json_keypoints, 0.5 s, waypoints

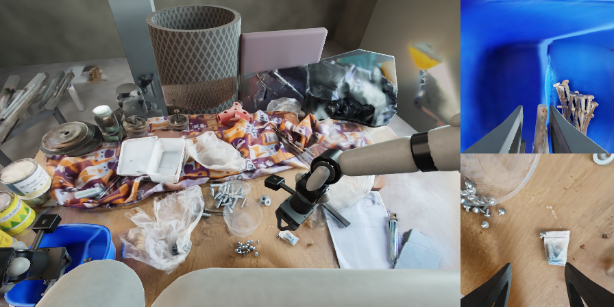R 381 -100 91, -3 22 -97, 68 -71 -18, 49. L 279 500 64, 37 0 -93, 3 -100 1, 25. Base. Camera 65 60 691, 70 0 -71, 0 -100 0
{"right": {"points": [384.0, -126.2, 208.2, 356.9, -75.2, 97.4, 404.2, -124.0, 84.9]}, "left": {"points": [234.9, 499.8, 175.5, 279.7, 477.6, 64.2, 278.5, 522.2, 63.8]}, "base": [0.0, 0.0, 0.000]}

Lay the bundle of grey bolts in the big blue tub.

{"right": {"points": [380.4, -120.1, 160.7, 354.9, -94.5, 41.2, 405.6, -141.0, 40.2]}, "left": {"points": [233.5, 502.1, 132.6, 278.4, 474.6, 20.9, 276.5, 532.6, 20.9]}}
